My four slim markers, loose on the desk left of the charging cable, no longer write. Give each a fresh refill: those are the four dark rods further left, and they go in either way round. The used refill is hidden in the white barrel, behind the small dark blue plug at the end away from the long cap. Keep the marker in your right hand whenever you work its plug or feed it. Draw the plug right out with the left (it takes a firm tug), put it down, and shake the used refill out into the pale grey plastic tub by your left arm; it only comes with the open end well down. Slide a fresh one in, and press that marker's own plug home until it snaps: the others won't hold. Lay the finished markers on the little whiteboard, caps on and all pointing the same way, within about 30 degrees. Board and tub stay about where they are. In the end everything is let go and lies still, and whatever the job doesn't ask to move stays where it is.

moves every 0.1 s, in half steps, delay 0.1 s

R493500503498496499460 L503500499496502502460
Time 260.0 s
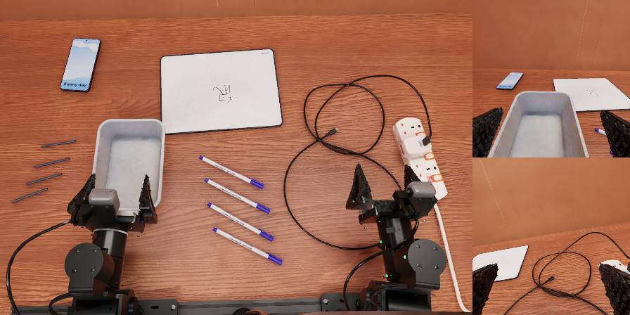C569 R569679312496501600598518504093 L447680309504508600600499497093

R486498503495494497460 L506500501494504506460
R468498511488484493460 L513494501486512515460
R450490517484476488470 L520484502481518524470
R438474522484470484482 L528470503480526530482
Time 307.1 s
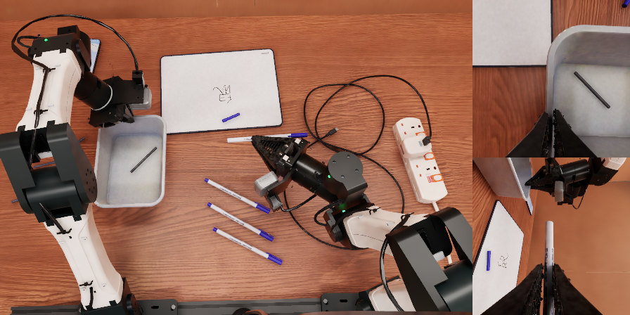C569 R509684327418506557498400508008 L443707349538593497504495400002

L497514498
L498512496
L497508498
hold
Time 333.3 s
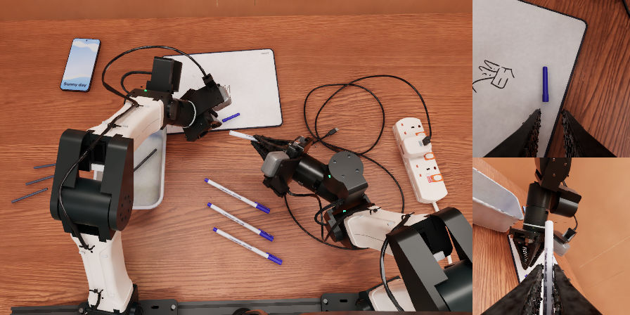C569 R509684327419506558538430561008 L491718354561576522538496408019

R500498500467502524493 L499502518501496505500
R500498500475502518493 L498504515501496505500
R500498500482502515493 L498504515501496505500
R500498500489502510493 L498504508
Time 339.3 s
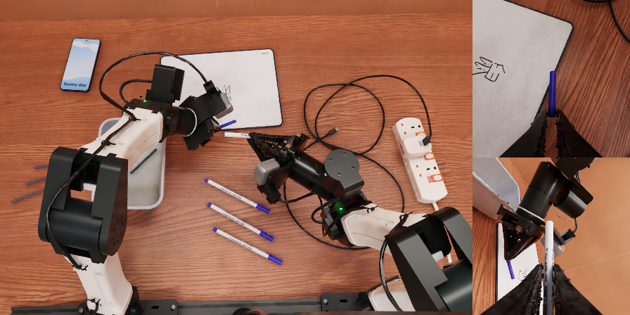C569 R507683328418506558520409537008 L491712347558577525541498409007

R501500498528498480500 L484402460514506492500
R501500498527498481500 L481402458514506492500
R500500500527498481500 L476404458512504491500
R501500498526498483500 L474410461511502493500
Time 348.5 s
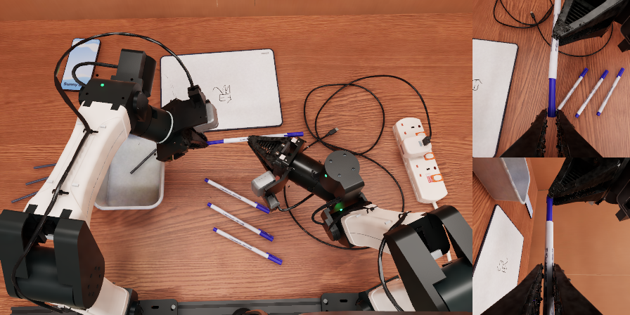C569 R507684327417506555499400509008 L487683325566575502511492401007

R502494508 L510492518514512499500
R500494507 L515492514512504503500
R500494507 L524492510508500502500
R500496504 L528492507505500503500
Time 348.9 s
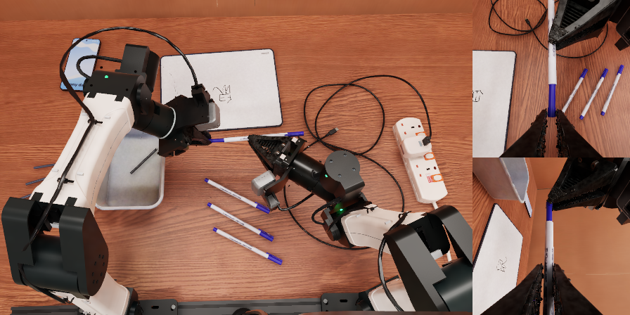C569 R507683328418505557499400509008 L489683327567574500504496400006

R497496501 L530492501
R493496496503496499500 L533490499
R490496494501494498500 L534488497503500499500
R480496483501488498500 L538482495501502494500
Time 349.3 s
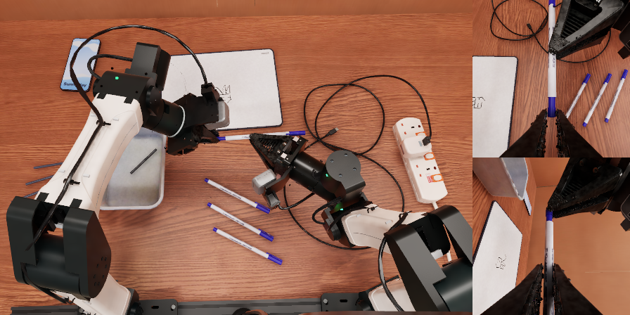C569 R508683328418505557499400508008 L493683327567574501504497400007

R471496474503482499500 L541476490500506488500
R467494466503476499500 L548470486503510483500
R461494460503474499500 L555466486503512479500
R460494458502472501500 L553462485503512476500
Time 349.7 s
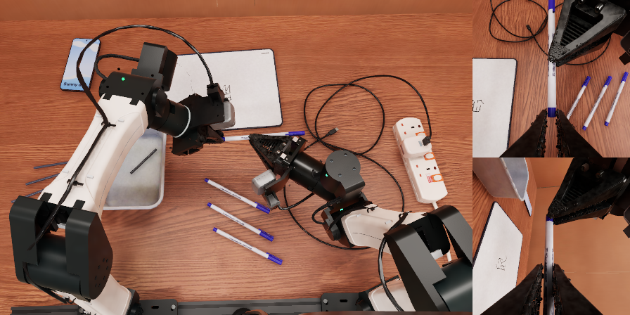C569 R508683328418505557499400509008 L495683327567574501504497400007

R456494453502468501500 L559460484504514474500
R455496450502468501500 L557460483502514473500
R455496450502468501500 L556460480501514475500
R466496463501476498500 L541470482500510481500
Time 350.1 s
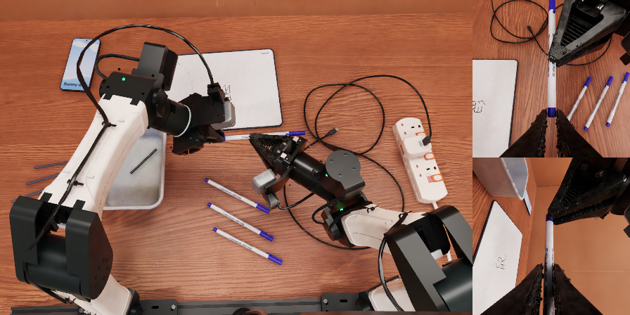C569 R508683328418505558499400508008 L495683328567574501504498400007

R475496476501482498500 L529478487500506488500
R475496476503484499500 L527478486499506490500
R483496485503488499500 L517484491499502495500
R489496491503492499500 L510488494499500497500
R493496496503496499500 L504490498500500500500
R496496500503498499500 L500492500501498503500
R496496500 L497492501501496503500
R496496500 L493494500501494505500
R499496502503500499500 L487496502502492508500
R503496507503502499500 L484498504501492510500
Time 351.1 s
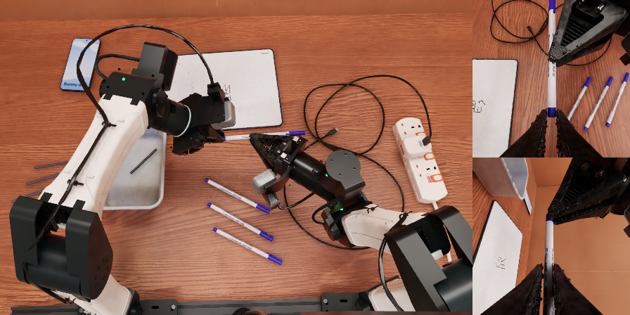C569 R508683328419505558499400508008 L495683328567574501505498400007

R505496508503504499500 L480500507503492511500
R505496508 L480500507503492511500
R503496507 L480500507503492511500
R503496507 L480500507503492511500
R503496507 L480500507505492512500
R503496507 L480500507505492512500
R501496505 L480500507505492512500
R501496505 L481500505505494512500
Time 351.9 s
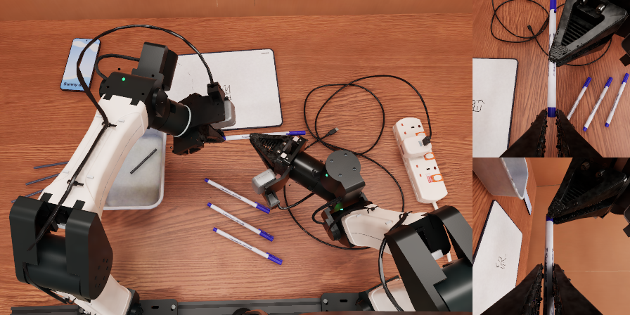C569 R508683328419505558499400508008 L495683328567574502506497400007

R503498507 L483502506504494509500
R504500505 L484504507502494508500
R504502505 L485506505502496508500
R506504506 L487508506500496507500
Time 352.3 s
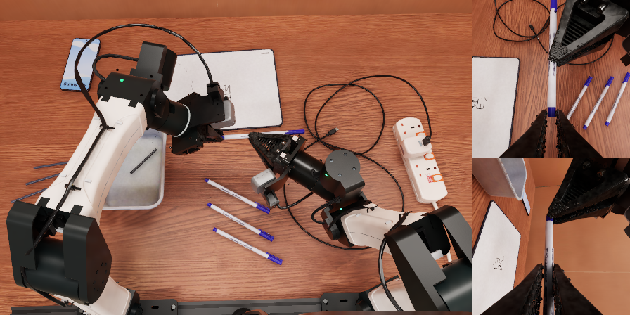C569 R507682328418504557500400507008 L494682328566575503507498400007

R506502506 L488508505500498507500
R506504506 L491508504
R504502505 L493506503
R500502500498500499500 L500502500500500500500
R494502494498496499500 L508498495499502497500
R494502494 L508498495499502497518
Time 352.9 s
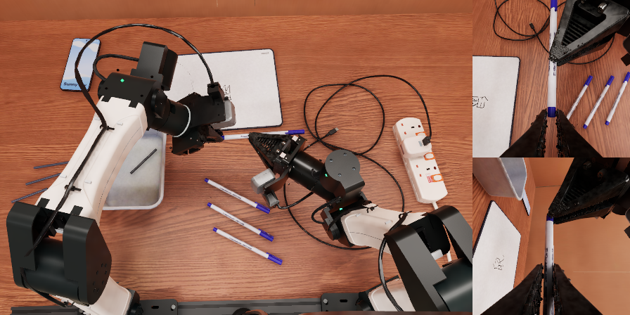C569 R507683328418505557499400507008 L494682328565576504507499400007

R496500495 L507498497499502497518
R495498492 L505498499500502496510
R488496486499490502500 L511494502500502493500
R482496480501486503500 L512494500501504491500
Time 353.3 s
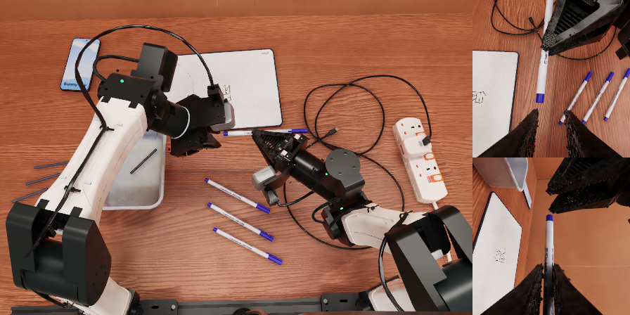C569 R509684331421506562498400507008 L493683327563578503508498400023

R480496479501484503500 L513492501499504490500
R480496479499484502500 L502492501501502491500
R483496481499486502500 L491494499501502491500
R486498492495490504500 L460498497500500496500
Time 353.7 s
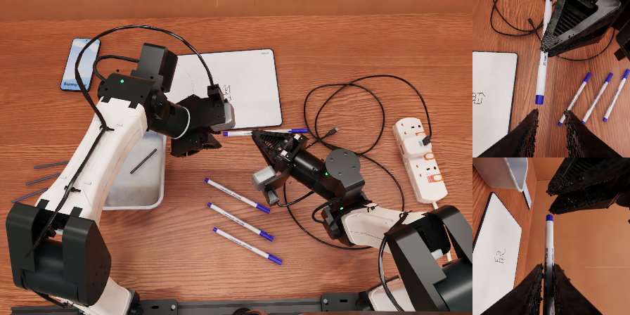C569 R509683330421506560498400507008 L493683327564577503508498400023

R489502503490496506500 L434500493
R488510528477504507500 L429500495504500498500
R487520546466508510500 L436498494507502497500
R487522562457514514500 L456498495507504497500
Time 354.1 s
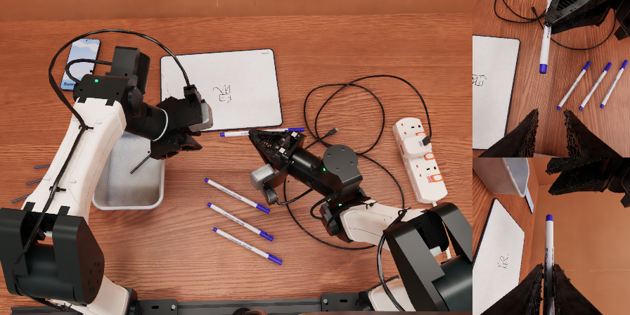C569 R507685331419509558499401514008 L482683326563578504512495401023

R488524567453518516500 L473498495507506497500
R489524573452520518500 L489498498507506497500
R491526574450522517500 L498496499505506496500
R493526575449524519500 L501496498502504497500
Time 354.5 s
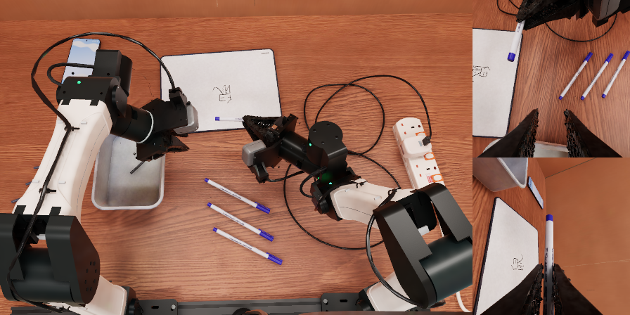C569 R504689342422519560506407537008 L477684326563578505511497401023

R494524576449524519500 L503496499
R494524576451524520500 L502496501
R494526576452524518500 L502496501
R496526577450524517500 L502496501
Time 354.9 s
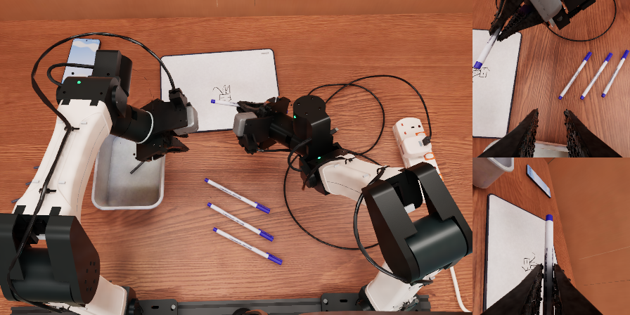C569 R501694353426530560516421559008 L477684325563578504510498401023

R498526578450526517500
R498524578452526518500
R498526578452526518500
R498528578450524517500
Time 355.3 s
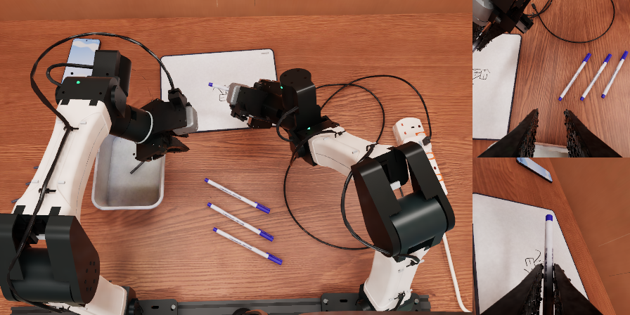C569 R499699364430542558528441576008 L477683325564577504509498400023

R498528578452524518500
R496526577452524518500
R494526573452522518500
R491526569454520519500
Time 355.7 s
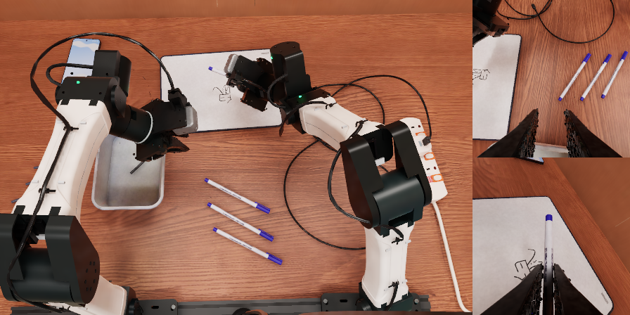C569 R498704376434554553540465585008 L477683325564577504509498400023

R491526567455520520500
R492528556459518518500
R493530547465516516500
R494542538471512513500
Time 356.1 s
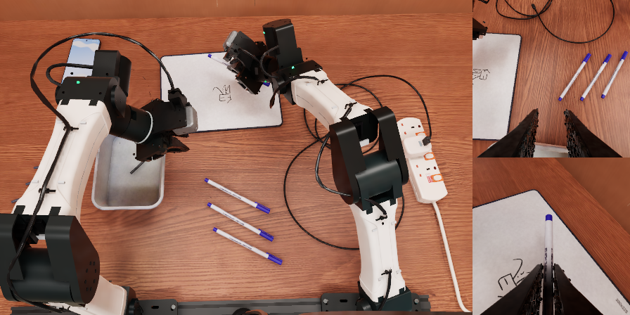C569 R496709386436561547550487586008 L477683325564577504509498400023

R495552532475510511500
R499546518482506508500
R503546507487504506500
R502538504492502505500
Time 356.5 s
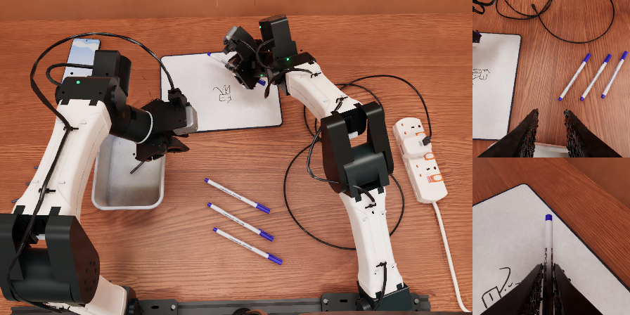C569 R495715391436563543554498584008 L477683325564577504509498400023

R502538504
R503536502
R504538500
R505536499
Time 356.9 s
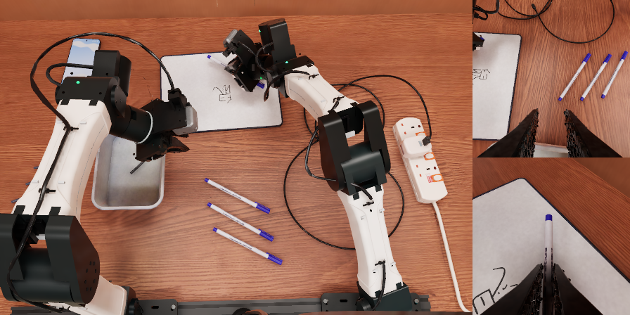C569 R495719391435563543555499584008 L477683325564577504509498400023

R507538497
R508538495495500501500
R509542493493502500500
R510546492493502500500
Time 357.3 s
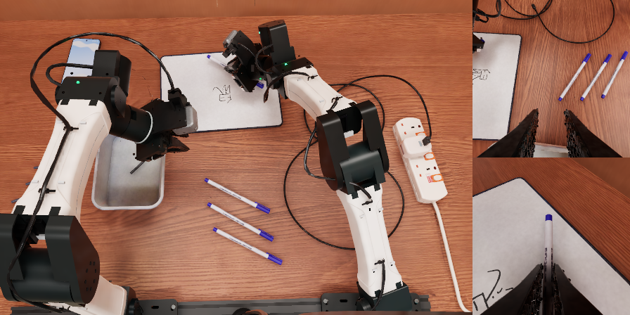C569 R495720392435562544555498584008 L477683325564577504509498400023

R508548491491502499500
R510550487489500498500
R510546487489500498500
R510540487491500499500
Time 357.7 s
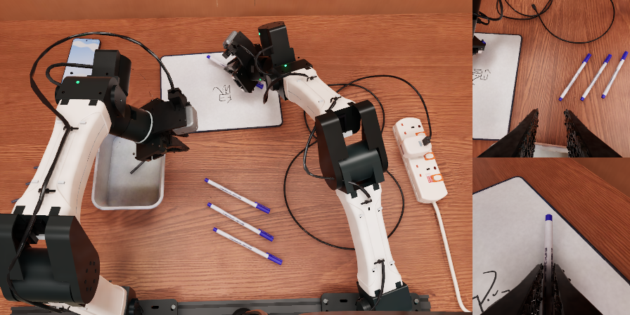C569 R495721393434561544555498584008 L477683326564577505509498400023

R509534489491500499500
R509534489491500499500
R509532489491500499500
R506526490493500500500
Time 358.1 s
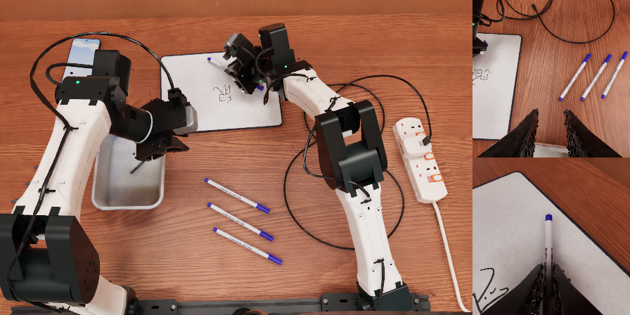C569 R495723392434562543555499584008 L477683326564577505509498400023

R505520491
R504520493
R504520493495502497500
R506518494
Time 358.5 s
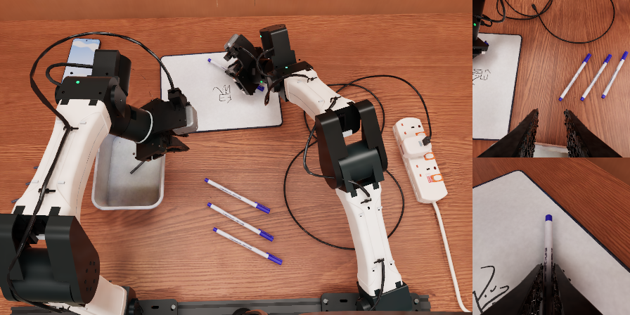C569 R495723392433561543554500584008 L477683326564577505509498400023

R506518494
R505514496
R505514496
R504514498
R504514498497502498521
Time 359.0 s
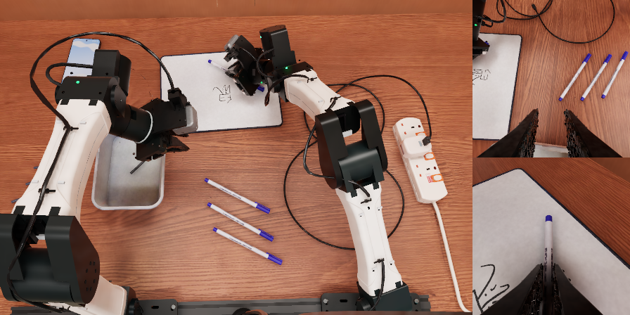C569 R495724392434562542554501584008 L477683326564577505509498400023

R504514498497502498521
R502512497497502498512
R501512498
R501512498
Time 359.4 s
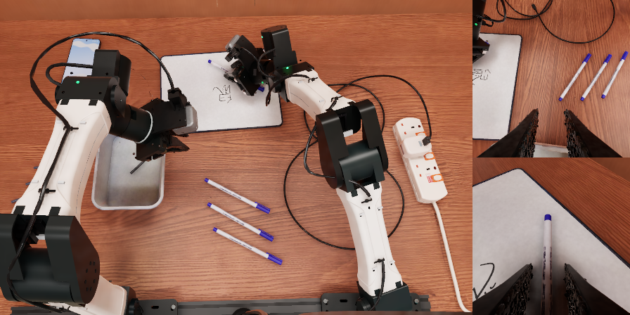C569 R496724392433561542554501584028 L477683326564577505509498400023

R499512497
R501494498501502498500
R501474498503502499500
R503452499506502501500
R503432499509502501500
R501434487509502501500
R499434478511500502500
R496436456510498503500
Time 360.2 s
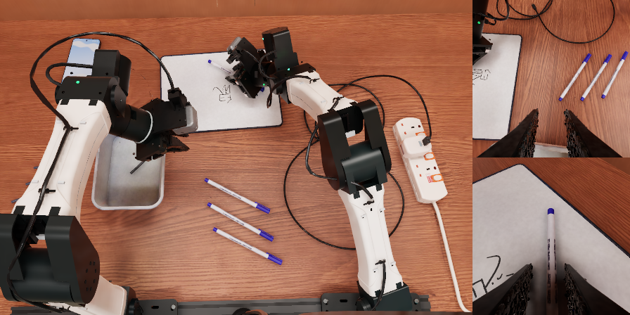C569 R497724389435563542555502583028 L477683326564577505509498400023

R490438438511496504500
R486438434510496503500
R480440428510494503500
R478440424511494504500
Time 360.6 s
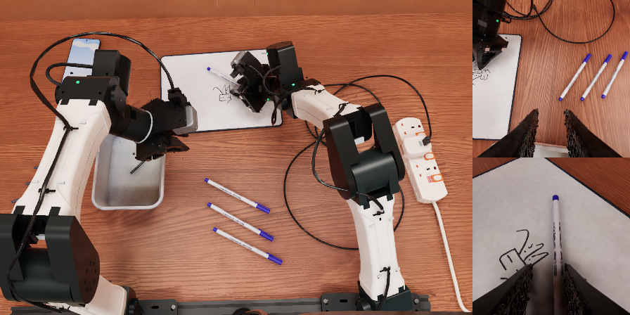C569 R499724378436565542556502583028 L477683326564577505509498400023

R478440419511492504500
R477440445511494504500
R476440446510494506500
R480442439510494506500
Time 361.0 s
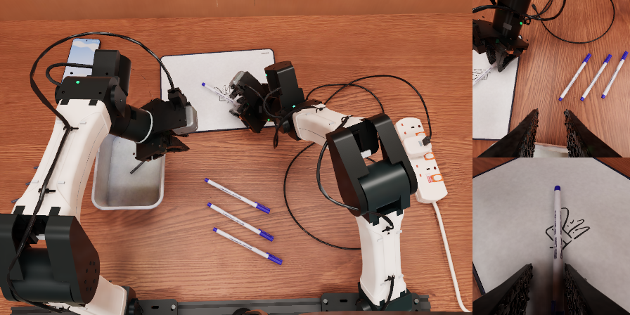C569 R499724366436566540555502584028 L477683326564577505509498400023

R479442422510492506500
R477442445510492506500
R476442446510494506500
R479444441512494507500
